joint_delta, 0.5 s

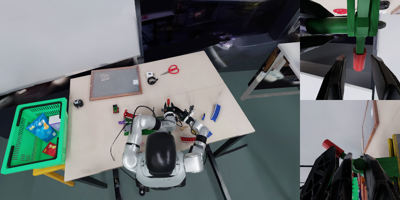R joints -26 -14 -27 26 93 69 1, 366 -100 109, 70 71 0, 0 -1 -100, 15. L joints -104 7 -120 6 49 40 -71, 380 -64 147, 94 -1 -33, 1 100 -1, 30. Camera -153 31 1095, 51 2 -86, -1 -100 -2

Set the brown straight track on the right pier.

R502503502496501498498512 L500500500500500500500501
